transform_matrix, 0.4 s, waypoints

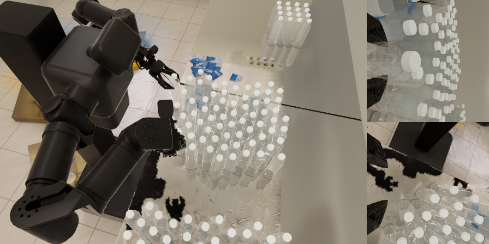R 270 -126 328, -14 35 -93, 93 36 0, 57. L 169 312 169, 87 -35 -34, -37 -93 0, 50. Camera 431 -526 1148, -14 53 -84, 97 26 0
right matrix: -0.330 0.934 -0.136 0.270 0.868 0.356 0.346 -0.126 0.372 -0.004 -0.928 0.328; gripper: 0.057
left matrix: 0.317 -0.370 0.873 0.169 -0.126 -0.929 -0.348 0.312 0.940 0.001 -0.341 0.169; gripper: 0.050

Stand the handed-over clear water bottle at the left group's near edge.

right matrix: -0.329 0.935 -0.134 0.270 0.868 0.356 0.345 -0.126 0.371 -0.003 -0.929 0.328; gripper: 0.058
left matrix: 0.318 -0.373 0.872 0.169 -0.126 -0.928 -0.351 0.313 0.940 0.002 -0.342 0.147; gripper: 0.008
